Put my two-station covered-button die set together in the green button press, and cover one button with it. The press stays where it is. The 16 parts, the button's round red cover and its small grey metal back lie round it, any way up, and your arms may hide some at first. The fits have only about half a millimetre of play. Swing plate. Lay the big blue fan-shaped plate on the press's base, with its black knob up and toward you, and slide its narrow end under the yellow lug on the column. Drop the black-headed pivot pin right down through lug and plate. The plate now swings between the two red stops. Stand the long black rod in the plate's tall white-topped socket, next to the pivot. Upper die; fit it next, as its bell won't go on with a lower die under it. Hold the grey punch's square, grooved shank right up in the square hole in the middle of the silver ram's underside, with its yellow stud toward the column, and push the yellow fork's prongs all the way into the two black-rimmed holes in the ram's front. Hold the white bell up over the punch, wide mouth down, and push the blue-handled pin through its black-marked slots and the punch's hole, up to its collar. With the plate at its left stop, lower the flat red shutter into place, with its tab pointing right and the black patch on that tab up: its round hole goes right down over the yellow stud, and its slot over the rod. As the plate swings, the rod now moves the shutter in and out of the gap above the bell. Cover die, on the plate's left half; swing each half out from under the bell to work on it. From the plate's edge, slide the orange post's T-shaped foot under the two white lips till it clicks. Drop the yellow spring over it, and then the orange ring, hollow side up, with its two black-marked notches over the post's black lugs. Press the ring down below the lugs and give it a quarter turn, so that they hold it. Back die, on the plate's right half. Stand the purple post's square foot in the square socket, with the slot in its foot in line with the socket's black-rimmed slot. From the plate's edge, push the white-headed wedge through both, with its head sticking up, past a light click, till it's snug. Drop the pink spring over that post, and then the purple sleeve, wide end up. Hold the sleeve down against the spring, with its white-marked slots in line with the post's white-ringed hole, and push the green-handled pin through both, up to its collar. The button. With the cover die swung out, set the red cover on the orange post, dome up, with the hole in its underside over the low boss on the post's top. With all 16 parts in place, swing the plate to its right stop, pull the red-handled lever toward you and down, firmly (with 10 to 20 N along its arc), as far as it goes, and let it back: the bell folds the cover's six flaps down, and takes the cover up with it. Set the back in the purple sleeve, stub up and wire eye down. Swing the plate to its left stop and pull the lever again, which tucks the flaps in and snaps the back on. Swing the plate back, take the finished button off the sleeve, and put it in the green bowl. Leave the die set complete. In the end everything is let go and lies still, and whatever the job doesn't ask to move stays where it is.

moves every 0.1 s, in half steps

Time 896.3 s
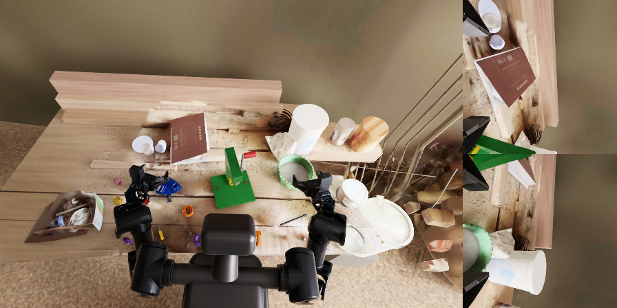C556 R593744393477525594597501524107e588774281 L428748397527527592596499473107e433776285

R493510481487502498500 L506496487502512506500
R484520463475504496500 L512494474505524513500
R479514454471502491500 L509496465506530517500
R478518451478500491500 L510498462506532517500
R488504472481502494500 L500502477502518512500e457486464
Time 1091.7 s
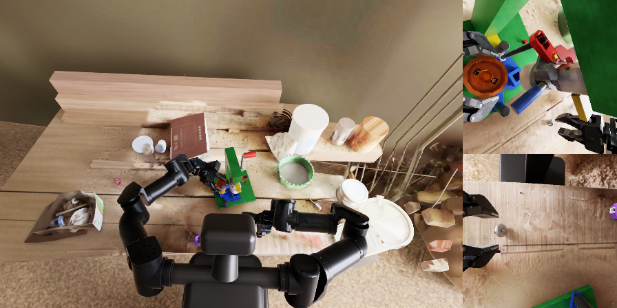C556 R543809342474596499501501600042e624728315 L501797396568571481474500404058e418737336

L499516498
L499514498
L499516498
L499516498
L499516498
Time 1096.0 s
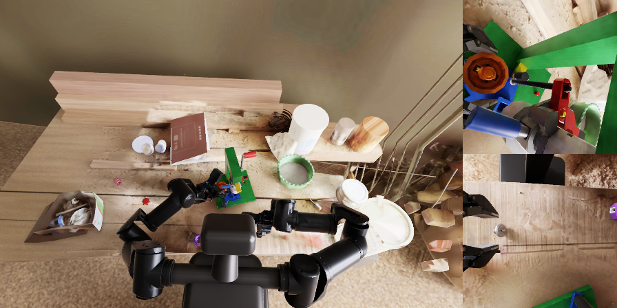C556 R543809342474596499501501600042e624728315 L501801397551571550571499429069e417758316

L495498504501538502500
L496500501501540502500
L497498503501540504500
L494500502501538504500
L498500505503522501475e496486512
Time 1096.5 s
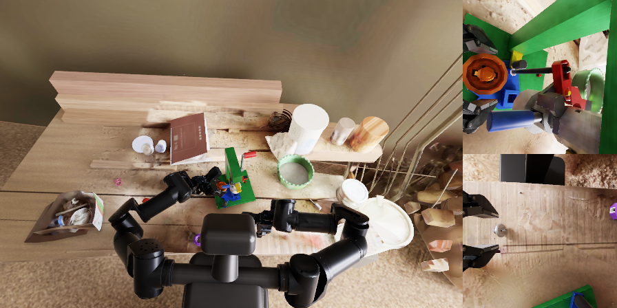C556 R543809342474596499501501600042e624728315 L501801397564571530543500410066e411748322

L495502504501506502475e501500502
L502500499499500498482
L502500499500500500486
L502500499500500500486
L502500499500500500486
L500500500500484500490
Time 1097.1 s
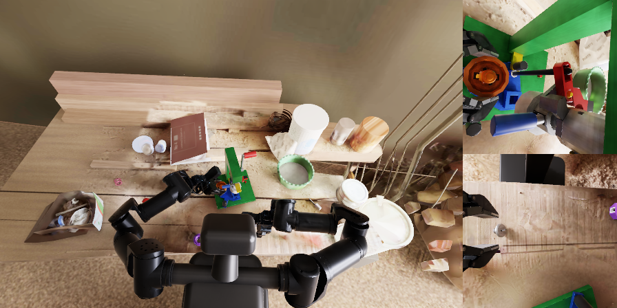C556 R543809342474596499501501600042e624728315 L500801397563571531544500410059e411749322

L501502502500466500490
L502500499499462498490
L502500499499462498490
L502500499499460498490
L502500499499460498490
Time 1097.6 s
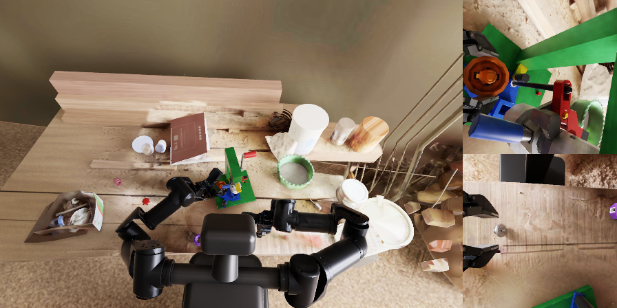C556 R543809342474596499501501600042e624728315 L500802398548571551572501431059e417758316

L502500499499478498490
L504500499499494498490
hold
hold
R485496512505510509495 L502500499499500498514
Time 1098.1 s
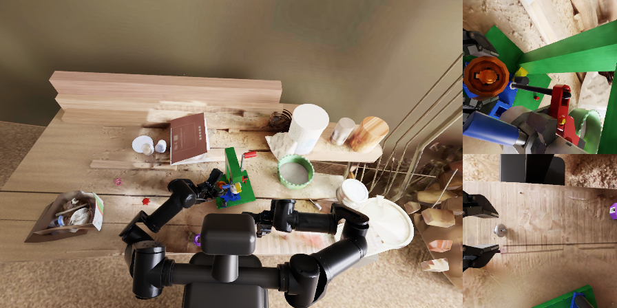C556 R542809342472596500502501600041e624728315 L500802398546571554576500435059e420761314

R470494524510522516495 L502500499499500498512
R463494528511528519500 L488478483500500500510
R461496527510528522500 L471456468
R475498513505518515500 L475464477
R481500511504516511500 L464478477498494501474
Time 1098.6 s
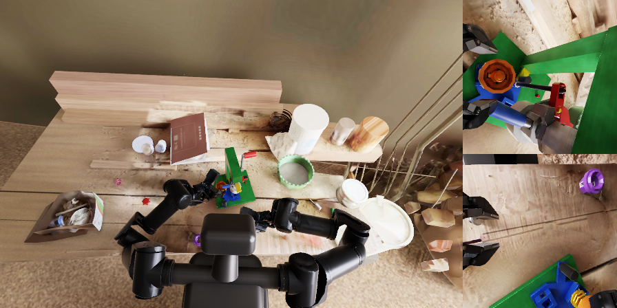C556 R535807348460590515522493597037e624734310 L496796393545571553576500435066e416761311

R475496518507520514500 L451484465492490501474
R473496518507520514500 L445482467492488501482
R474498516505520515500 L442488468490486502500
R473498518505520515500 L436494466488484502500e468494471
R475498518507520514500 L435496466488482502500e460486472
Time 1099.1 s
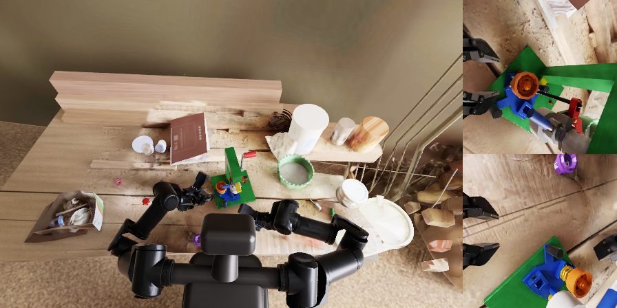C556 R528806354453583530540490591037e623739306 L482793384538577551583495445045e411761304

R484498510503512509500 L455500480492488503500
R484500508503512509500e499506496 L456500480492488501500
R477496519507516512500 L446498469490486502500e456476473
R474498516507518512500 L432498465488482502500e440462469
R484500508503512509500 L453502477493490505500
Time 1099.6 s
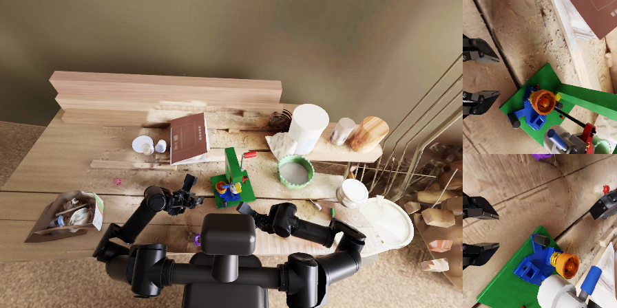C556 R523805358450576541553490584037e622742304 L470793377531582548589492456045e402756298

R482500509503512509500 L455502476492490503500
R481498518507518512500 L446498469488486502500
R473496518507520514500 L431498463486482503500e451458465
R484502508503512509500 L458500477492488503500e464466477
R482500509503512509500 L455502476493490505500
